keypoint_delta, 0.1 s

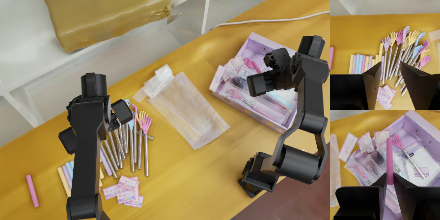R 318 790 506, -18 86 48, 95 3 30, 9. L -188 761 327, -21 94 28, 83 2 56, 33. Camera 917, 0 89 45, 100 0 0

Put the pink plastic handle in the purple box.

R554498529526504506511504495 L500500500504500503496500498
